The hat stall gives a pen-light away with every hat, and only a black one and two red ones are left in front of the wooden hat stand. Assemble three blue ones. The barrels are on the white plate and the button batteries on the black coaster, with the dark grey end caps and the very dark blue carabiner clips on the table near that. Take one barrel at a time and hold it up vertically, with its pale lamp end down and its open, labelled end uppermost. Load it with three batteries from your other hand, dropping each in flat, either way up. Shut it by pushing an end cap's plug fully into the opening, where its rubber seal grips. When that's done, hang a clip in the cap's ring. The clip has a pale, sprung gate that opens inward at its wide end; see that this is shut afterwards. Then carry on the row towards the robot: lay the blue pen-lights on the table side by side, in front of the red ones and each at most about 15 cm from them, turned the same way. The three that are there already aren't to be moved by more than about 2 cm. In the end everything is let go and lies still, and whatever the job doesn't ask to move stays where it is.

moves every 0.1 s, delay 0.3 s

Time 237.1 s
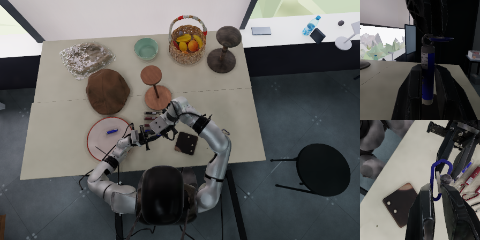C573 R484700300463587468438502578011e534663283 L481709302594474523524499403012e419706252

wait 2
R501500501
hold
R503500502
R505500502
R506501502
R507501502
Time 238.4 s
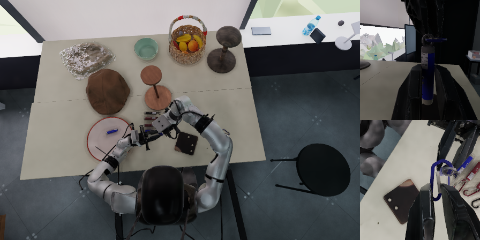C573 R487700301463587468438503579010e535663282 L481709302594474523524499403012e419706252

hold
hold
R499499500501500500514
R499499500501500500512
R500500499500500500509
hold
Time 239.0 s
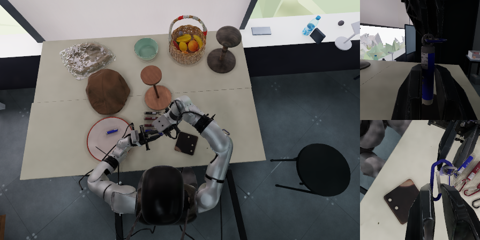C573 R487700301463587468439503579011e535662282 L481709302594474523524499403012e419706252

hold
hold
hold
hold
hold
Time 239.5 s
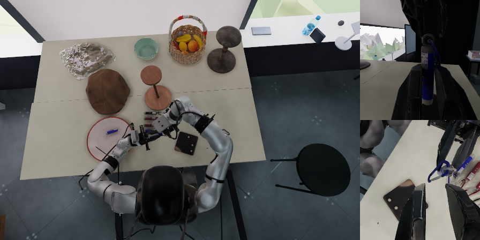C573 R487700301463587469439502579021e536662282 L481709302594474523524499403012e419706252

hold
R510491506
R519482511500502500500
R528500506501510500500
R531524497501516500500
R532544488499520499500 L502507501502498512490
R528551484498519499500 L504514502504496525490
R528551485499519499500 L505521501504495534490
R529550485499519499500 L506524500503495535490
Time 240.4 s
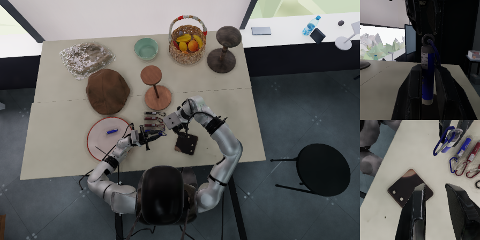C573 R499704303457587477454501589021e546662277 L480709303594476524525500403012e418704252

R529549486500519499500 L506525501503495535490
R530549487500520499500 L505525501504495535490
R527546488500518499500 L503526501504494536490
R524542490501516499500 L501526501503493536490
R516535493501509499500 L499527502503493537490
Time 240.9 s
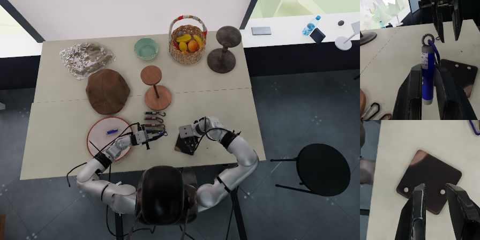C573 R511723298452587489482503598021e559668270 L482715304594519530526518405012e414694254

R512531496501503500500 L497528502503493537490e513497523
R505519498 L496528503504492537490e520502530
R503509500 L495526504504492537490
R500503499 L492522506506492538490
R500503498 L489525503503491539490
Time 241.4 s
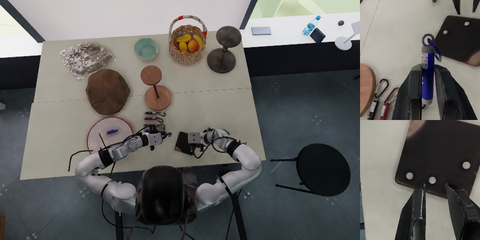C573 R519739295451587498502503600021e564673265 L485723304571560537518535408012e417687262

R499503497 L484527504503492530490
R499503497 L480528506502493522490
R499502497 L473523507502494512490
R500501498 L475517505502497505490
L472512505502498502490e476488488
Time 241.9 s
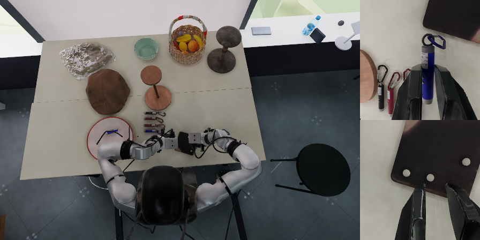C573 R520740295451587499501502600021e564674265 L486732304534583544504546411012e432689277

L476510502e477486487
L478511500
L480511500
L482511501
L483511501
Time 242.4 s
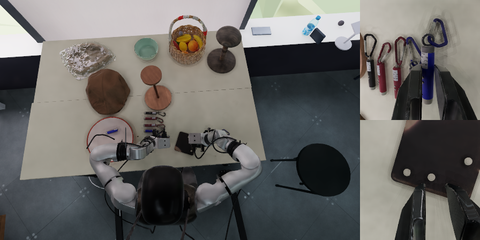C573 R520741295451587498501502600021e564674265 L474738305525585546505547412012e426687273

L485511502
L486510503
L491507503
L494503503
L496502503
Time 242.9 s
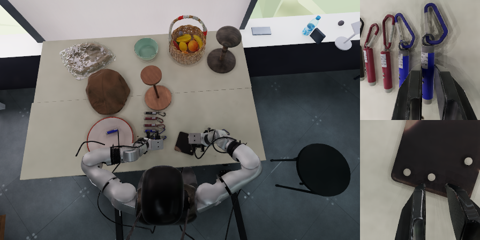C573 R520741295451587498501502600021e564674265 L467743304526585546504547412012e420685268

L496501503
L496501503
L496501502
L496501502
L497501501
L498500501
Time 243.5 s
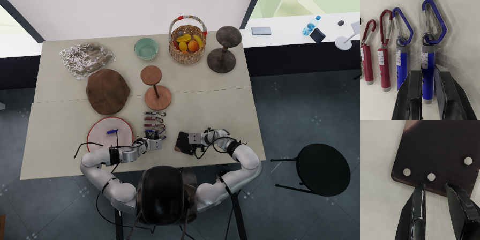C573 R520741295451587499501502600021e564674265 L466744304526585546504547412012e419685267

hold
hold
L500499502500500500514
L500497504500500500512
L500497504501500500509
L501498502
